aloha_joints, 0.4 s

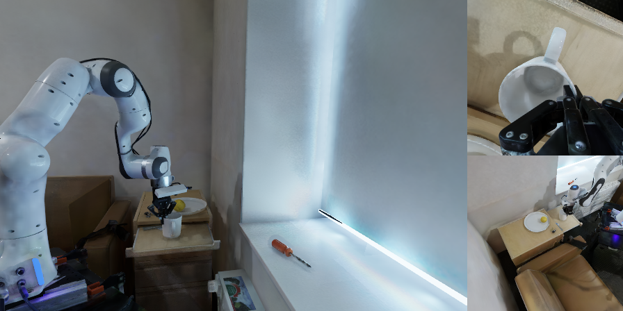R joints -3 33 12 -125 -20 159 -49, 544 115 86, 5 -1 -100, -96 28 -5, 6. Camera -208 -849 550, 79 60 -13, 61 -79 2
[-0.049, 0.569, 0.218, -2.179, -0.356, 2.771, -0.859, 0.07]

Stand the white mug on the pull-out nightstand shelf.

[-0.043, 0.565, 0.215, -2.172, -0.369, 2.762, -0.851, 0.00]
